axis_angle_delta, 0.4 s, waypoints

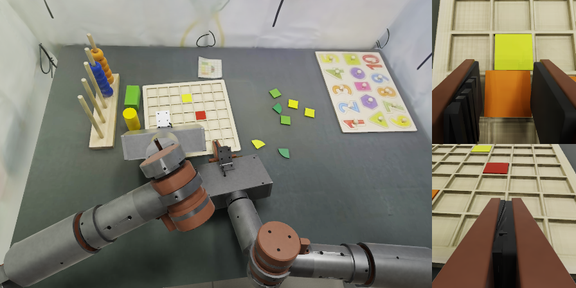R 470 91 28, 92 16 -37, 17 -99 0, 0. L 507 205 33, 59 5 -81, 9 -100 0, 25. Camera 205 163 564, 46 -12 -88, -8 -99 9

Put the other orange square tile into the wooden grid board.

right position: -0.1 -0.1 -0.3; rotation: -0.39 0.56 0.74 0.7
left position: 0.0 -0.2 -0.2; rotation: 0.77 0.28 -0.57 0.5; gripper: 1.9
